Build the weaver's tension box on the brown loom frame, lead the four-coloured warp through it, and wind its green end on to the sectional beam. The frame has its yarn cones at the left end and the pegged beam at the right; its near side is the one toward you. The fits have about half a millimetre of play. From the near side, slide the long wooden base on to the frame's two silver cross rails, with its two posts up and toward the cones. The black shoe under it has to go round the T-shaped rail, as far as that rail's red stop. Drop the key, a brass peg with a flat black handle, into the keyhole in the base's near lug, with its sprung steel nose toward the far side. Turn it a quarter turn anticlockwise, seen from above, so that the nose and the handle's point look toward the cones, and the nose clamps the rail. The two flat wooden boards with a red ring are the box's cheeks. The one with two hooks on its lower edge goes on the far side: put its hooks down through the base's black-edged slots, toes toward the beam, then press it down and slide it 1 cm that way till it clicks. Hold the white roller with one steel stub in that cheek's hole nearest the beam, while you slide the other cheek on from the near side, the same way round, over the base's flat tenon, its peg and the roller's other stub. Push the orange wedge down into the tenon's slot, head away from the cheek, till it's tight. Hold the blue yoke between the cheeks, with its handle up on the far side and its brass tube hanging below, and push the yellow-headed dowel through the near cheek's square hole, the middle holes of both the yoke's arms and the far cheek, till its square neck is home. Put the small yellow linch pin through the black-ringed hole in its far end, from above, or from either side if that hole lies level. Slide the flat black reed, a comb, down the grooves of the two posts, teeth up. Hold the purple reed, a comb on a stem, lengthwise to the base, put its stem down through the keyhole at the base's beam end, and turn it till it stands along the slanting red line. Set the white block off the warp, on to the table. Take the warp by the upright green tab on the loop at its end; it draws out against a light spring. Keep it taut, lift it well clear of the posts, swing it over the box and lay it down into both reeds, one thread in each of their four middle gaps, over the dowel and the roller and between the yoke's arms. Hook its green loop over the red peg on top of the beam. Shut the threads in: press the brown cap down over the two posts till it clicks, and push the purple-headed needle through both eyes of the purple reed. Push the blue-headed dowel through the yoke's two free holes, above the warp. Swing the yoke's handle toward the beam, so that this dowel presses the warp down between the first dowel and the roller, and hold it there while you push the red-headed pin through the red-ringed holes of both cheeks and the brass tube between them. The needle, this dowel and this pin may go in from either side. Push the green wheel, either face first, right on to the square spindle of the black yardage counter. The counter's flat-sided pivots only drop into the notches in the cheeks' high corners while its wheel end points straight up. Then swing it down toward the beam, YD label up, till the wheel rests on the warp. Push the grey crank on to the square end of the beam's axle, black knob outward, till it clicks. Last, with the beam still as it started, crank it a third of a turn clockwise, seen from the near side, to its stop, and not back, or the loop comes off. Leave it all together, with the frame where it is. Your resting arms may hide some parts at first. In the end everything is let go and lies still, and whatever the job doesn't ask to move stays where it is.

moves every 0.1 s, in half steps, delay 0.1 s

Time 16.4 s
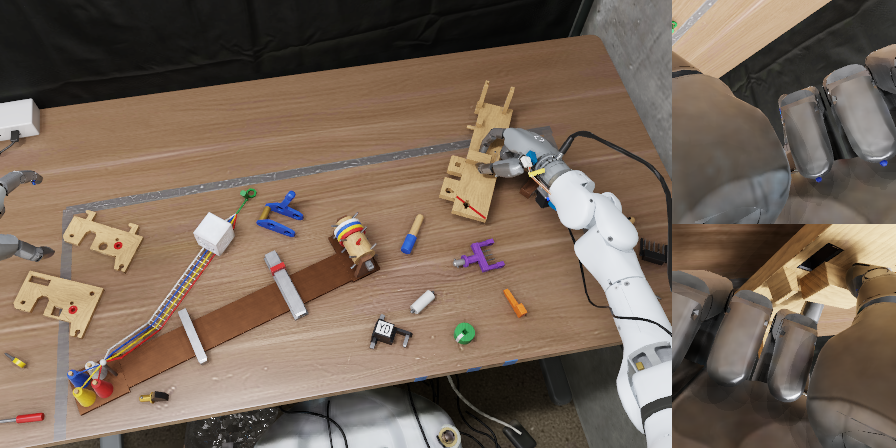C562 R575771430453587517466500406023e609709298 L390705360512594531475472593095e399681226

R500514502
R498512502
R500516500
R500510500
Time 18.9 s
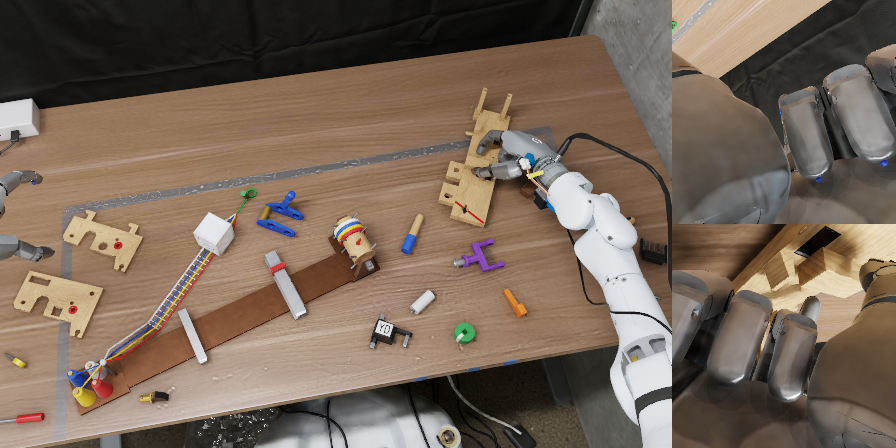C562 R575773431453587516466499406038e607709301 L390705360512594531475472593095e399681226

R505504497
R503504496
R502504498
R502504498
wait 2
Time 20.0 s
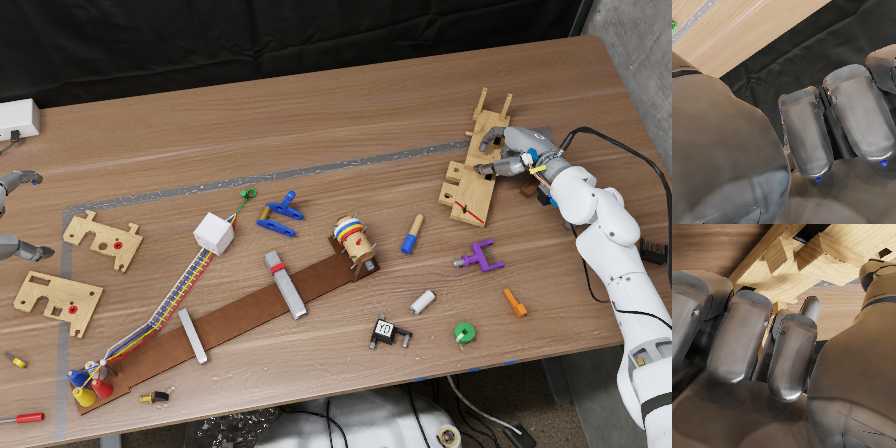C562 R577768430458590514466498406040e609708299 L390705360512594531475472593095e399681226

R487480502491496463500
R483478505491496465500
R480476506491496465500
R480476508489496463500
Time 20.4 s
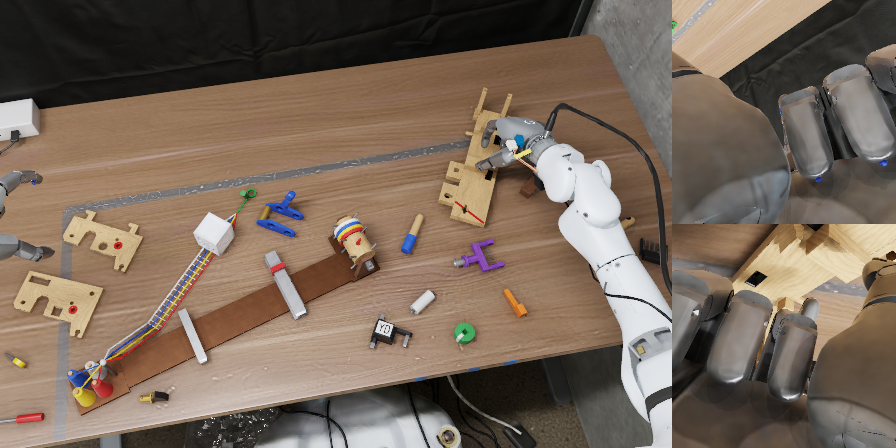C562 R576765430483598505467499406041e609705303 L390705360512594531475472593095e399681226

R478478508489496463500
R476478509491496465500
R474480507491496465500
R478484508489496463500
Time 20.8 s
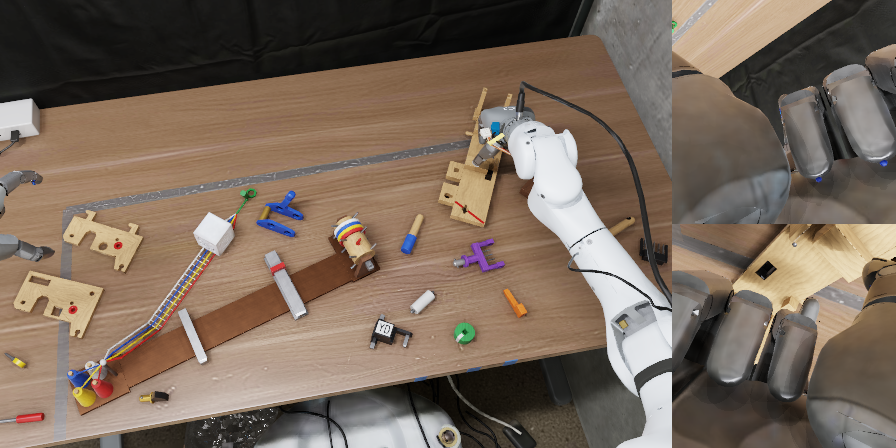C562 R574763430510599496468500405041e603700311 L390705360512594531475472593095e399681226

R480486508489496463500
R482488509489496463500
R486494507489498463500
R489498506489498463500
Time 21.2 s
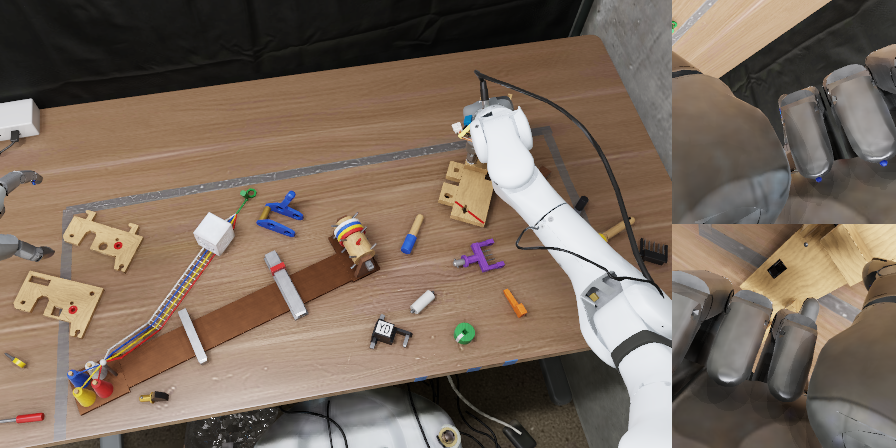C562 R572762431536593488470500405041e594696319 L390705360512594531475472593095e399681226

R493504503494498478500
R498508502498498491500
R508514502
R504514501499498496500
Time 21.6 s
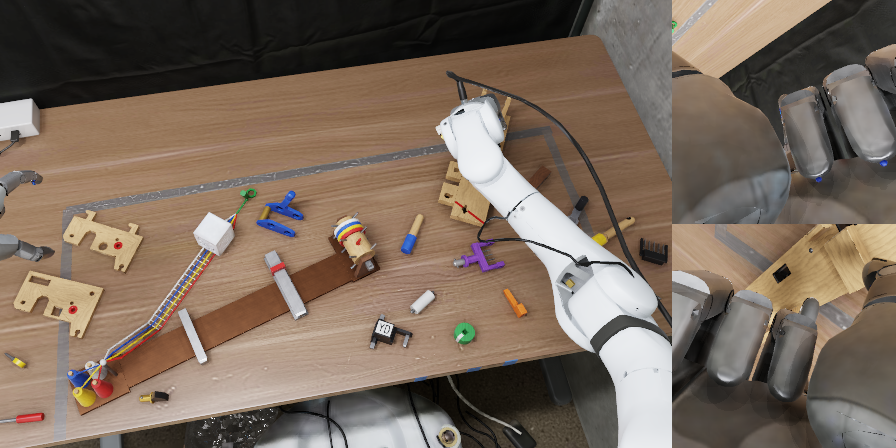C562 R572764431545588485470499405041e587693322 L390705360512594531475472593095e399681226

R502512500
R502512500501500496500
R502510500
R500506500
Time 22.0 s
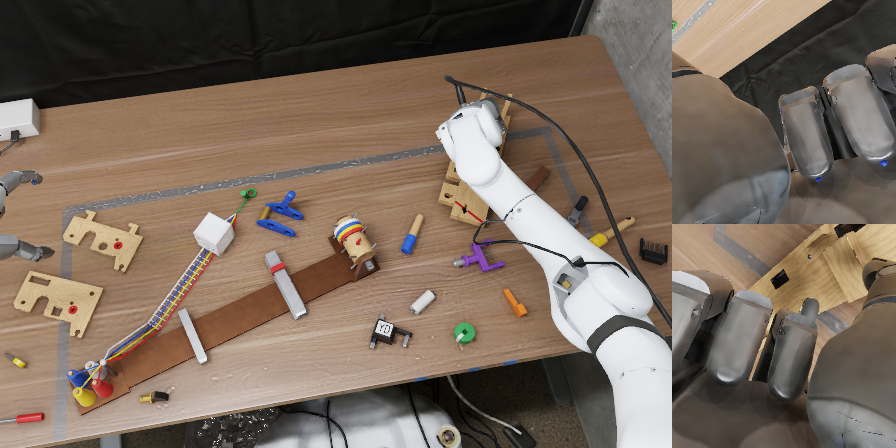C562 R572766431547587485470500405041e586693322 L390705360512594531475472593095e399681226

hold
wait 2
R502516498498500498496
R506528499
R507528497
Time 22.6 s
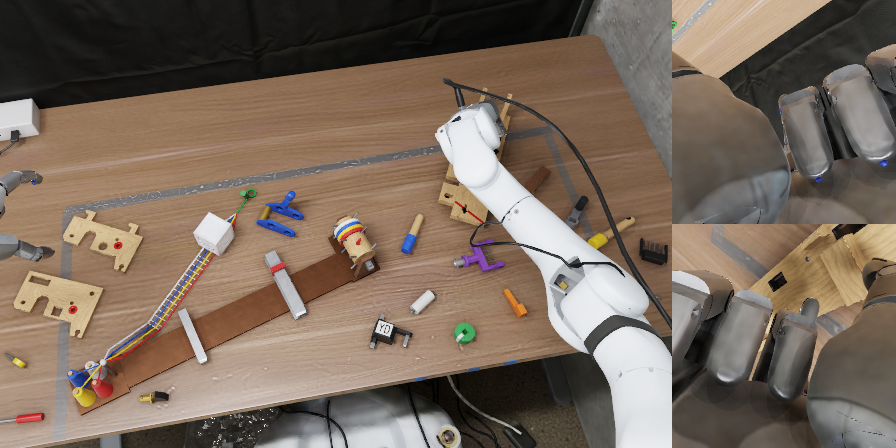C562 R573769431548587485470500405041e585694322 L390705360512594531475472593095e399681226

R504516499
R503514496
R503516496
R503518496
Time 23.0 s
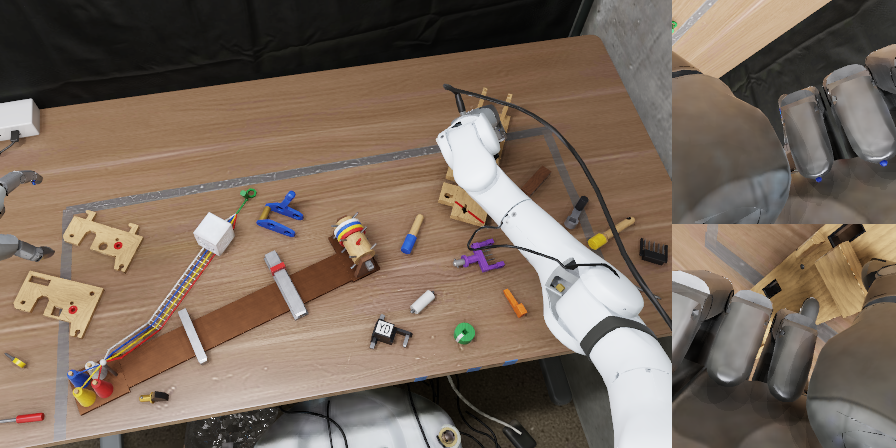C562 R574771431548587485470500405041e583694322 L390705360512594531475472593095e399681226

R503516496
R500510498
R500510498500500502491
R500510498500500502491
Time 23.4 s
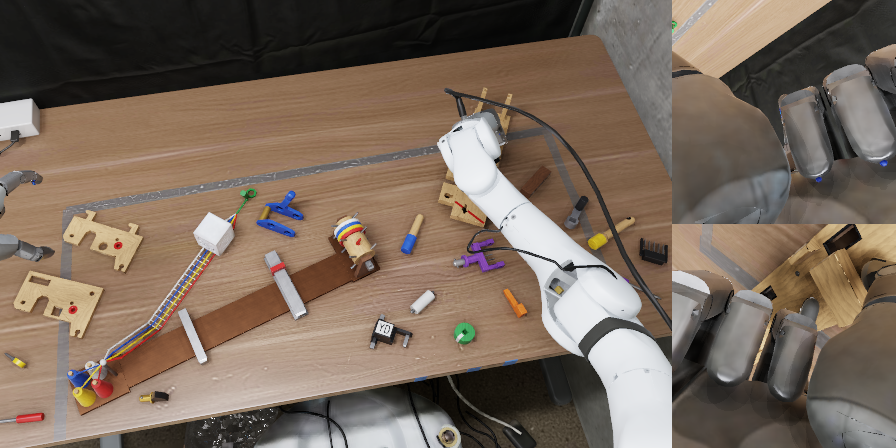C562 R575774431548587485470500405034e583695321 L390705360512594531475472593095e399681226

R500508498
R500504500
R498502500500500500470
R498500500500500500470
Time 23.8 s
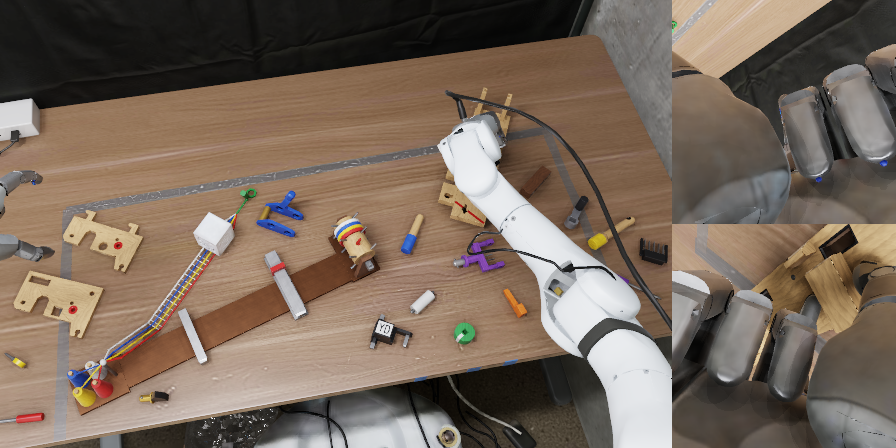C562 R575775430548587485470499405023e583695321 L390705360512594531475472593095e399681226

R498500500500500500480
R498500500500500500480
R498500500500500500480
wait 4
R500468500
R500438500
R494422489504482501490
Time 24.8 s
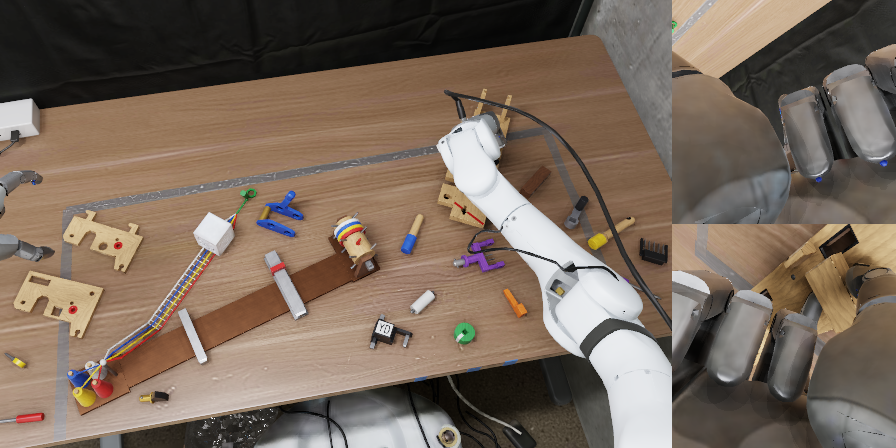C562 R575771429548586483470498405023e588695320 L390705360512594531475472593095e399681226

R488420471504466503490
R481432453502458502490
R478438447502458500490
R470440445504458501490
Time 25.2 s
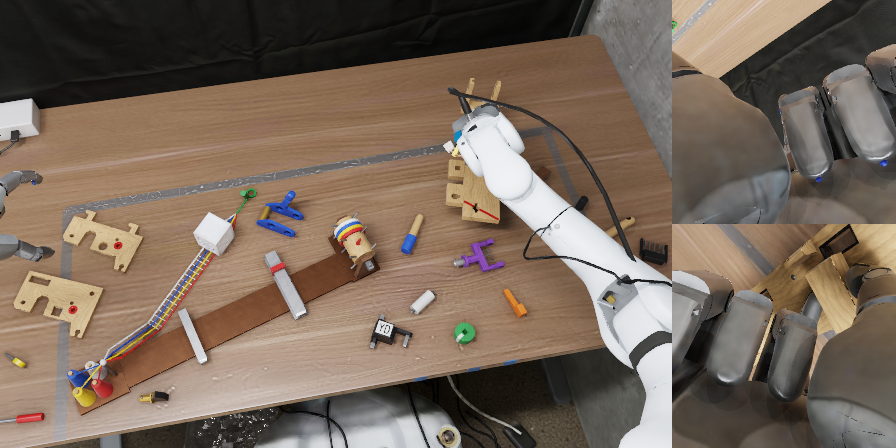C562 R570757421549587497496499400023e605694314 L390705360512594531475472593095e399681226

R466442444504458501490
R464450446504462501490
R465456450504466501490
R473466462502474500490
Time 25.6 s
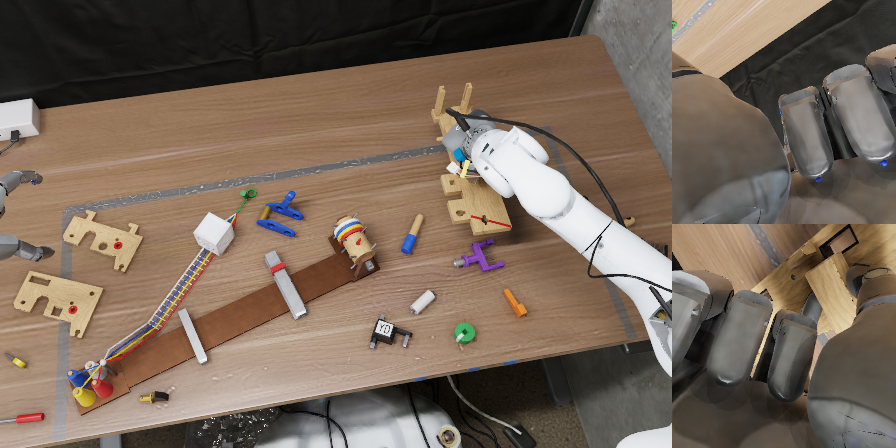C562 R563748409547587511523500403023e618691308 L390705360512594531475472593095e399681226

R471470461502474500490
R464468458502470500490
R465472460502474500490
R465474462504474501490
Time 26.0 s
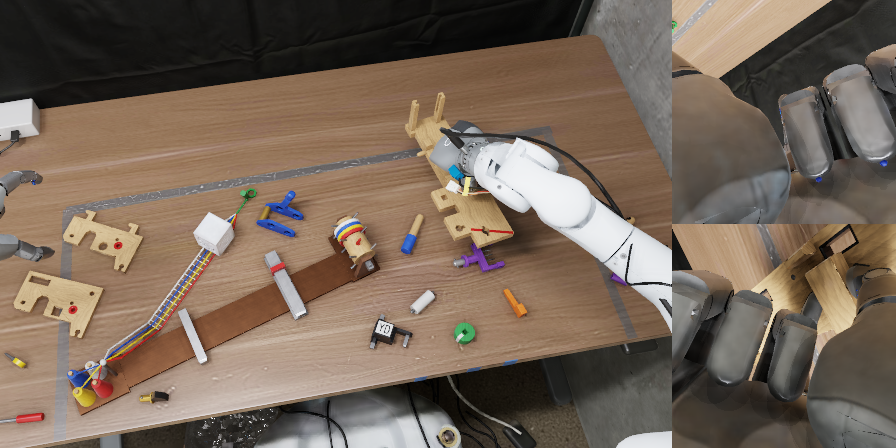C562 R556743401544587520541500409023e624688305 L390705360512594531475472593095e399681226

R458474455504472501490
R462476458502474500490
R459480459502474502490e515478495
R456480456502472502490
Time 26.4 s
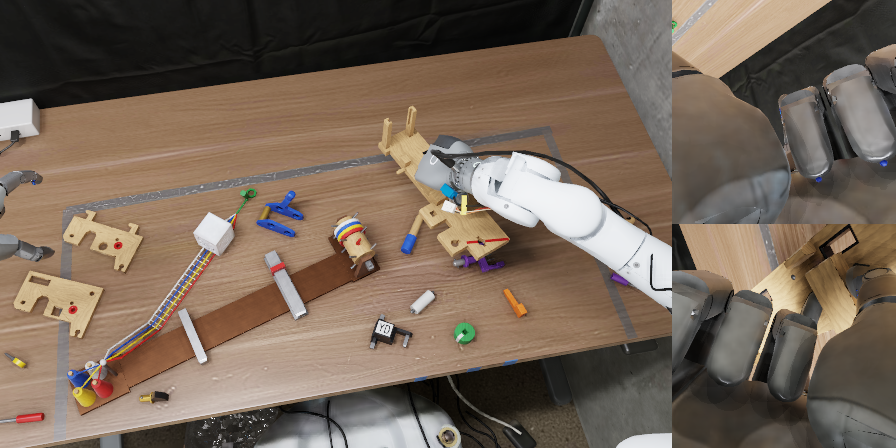C562 R548740392539588528557501418023e627685303 L390705360512594531475472593095e399681226

R458482457502472500490
R453484458502472500490
R450486455502472500490
R452488456502474500490
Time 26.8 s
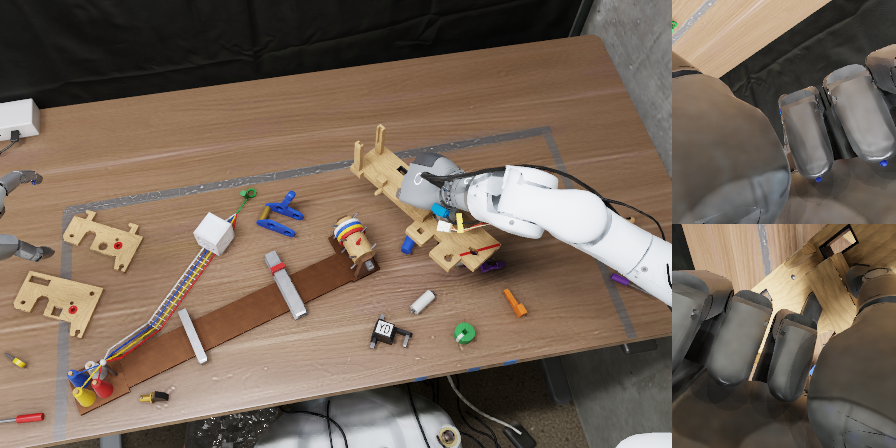C562 R538738382533588536572501431023e628683302 L390705360512594531475472593095e399681226

R450492455502474500490
R446494454502472502490
R446494456502472502490
R447496459502472500490
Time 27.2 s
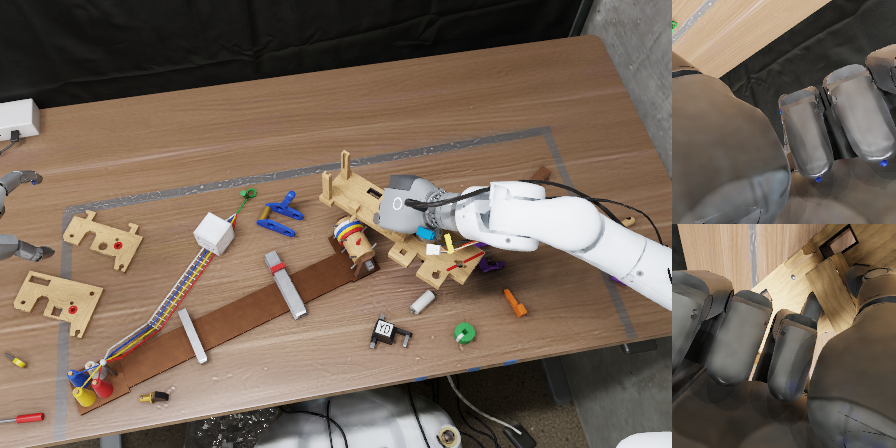C562 R529737373525588541584502445023e627683303 L390705360512594531475472593095e399681226

R444498456502470502490
R446498456502472502490
R447502459502472500490
R441504457502472502490
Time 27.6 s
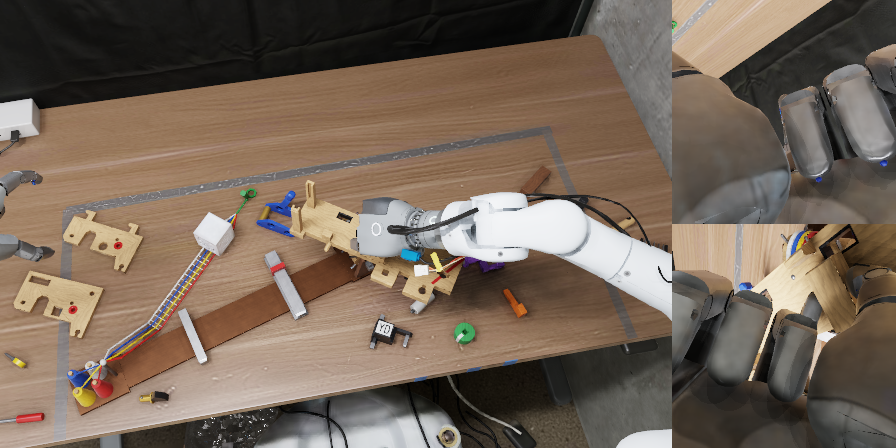C562 R518738364516587546593502463023e624685306 L390705360512594531475472593095e399681226

R445506460500474502490
R447510461500472502490
R443512460502470502490
R446512463500474500490
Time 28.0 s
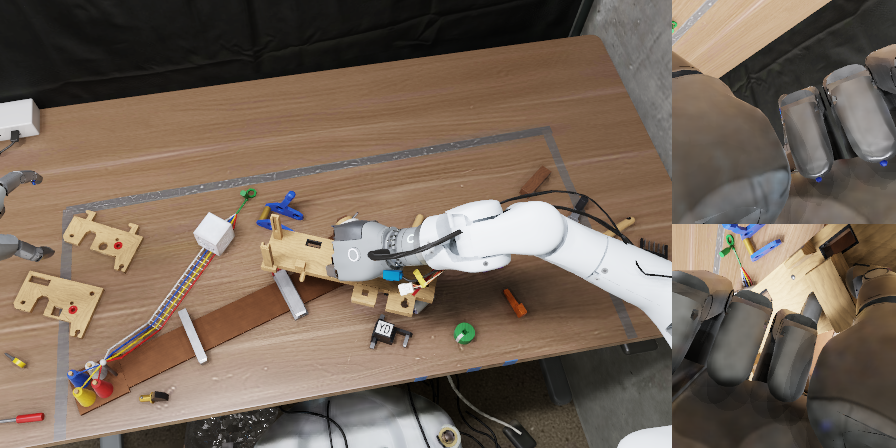C562 R507741356506587549598504482023e618688310 L390705360512594531475472593095e399681226

R444514462500474500490
R442518464502470502490
R446518465500472502490
R448522465500474500490
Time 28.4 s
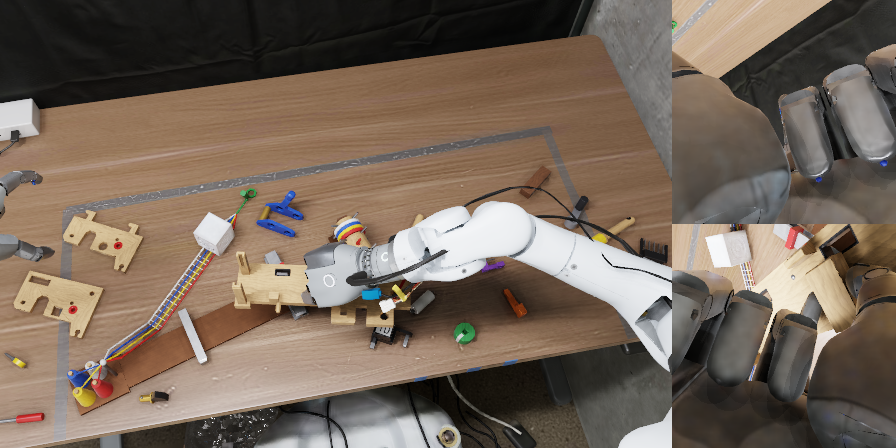C562 R497745348496587549600504502023e611691314 L390705360512594531475472593095e399681226

R443524468500472502490
R448522467498472502490
R451526470500472500490
R446530473502472500490
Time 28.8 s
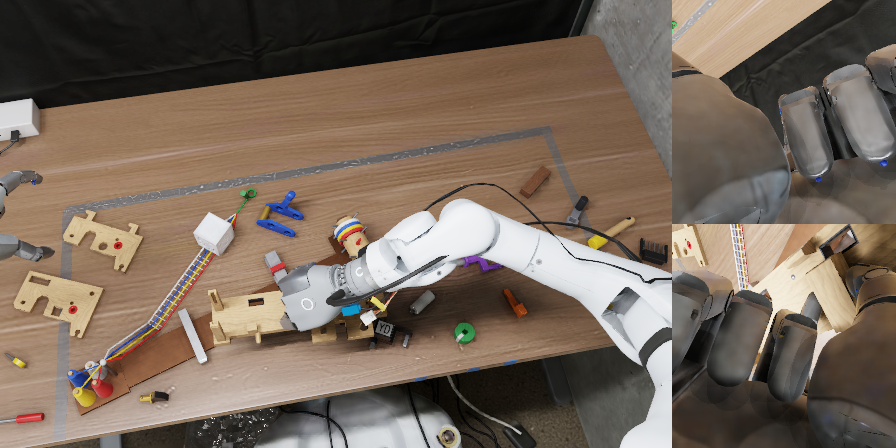C562 R487750342486586548598504521023e601693317 L390705360512594531475472593095e399681226

R453530472498474502490
R455532472498474502490
R459532481500476500490
R461528480500478500490
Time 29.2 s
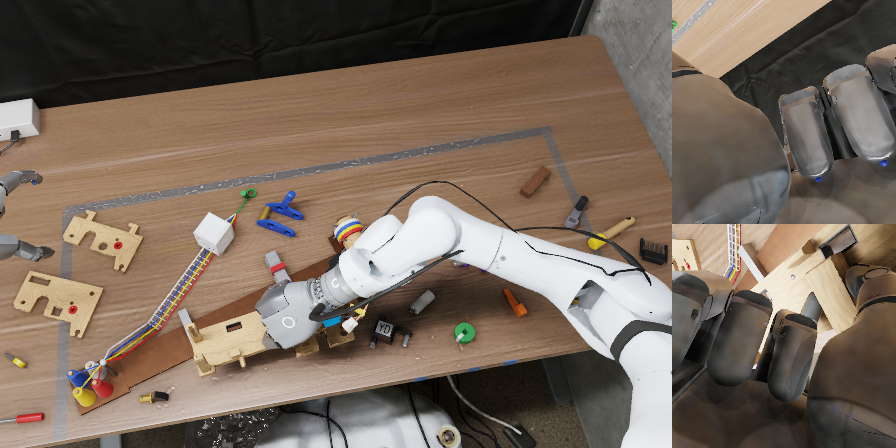C562 R477758337477586545592504539023e592694320 L390705360512594531475472593095e399681226

R471520484498484500490
R483520492498490500490
R492520498
R496520499
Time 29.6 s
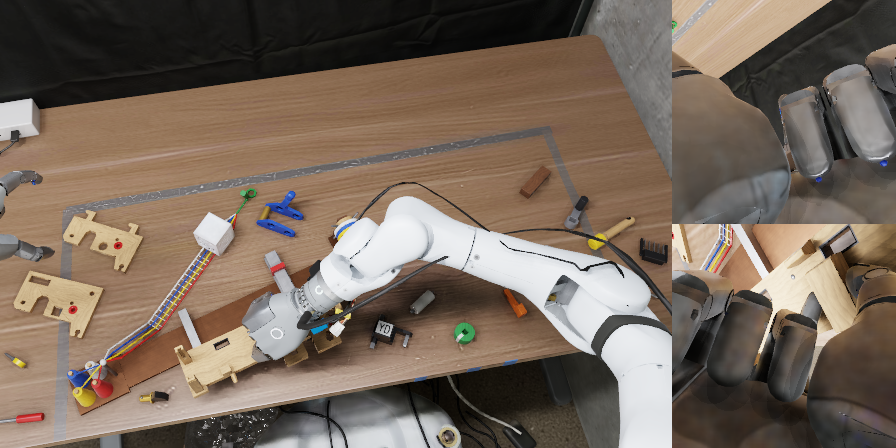C562 R474762336474586543589504546023e586694322 L390705360512594531475472593095e399681226

R496514497
R496514497
R496514497500498502490
R496514497e497494504
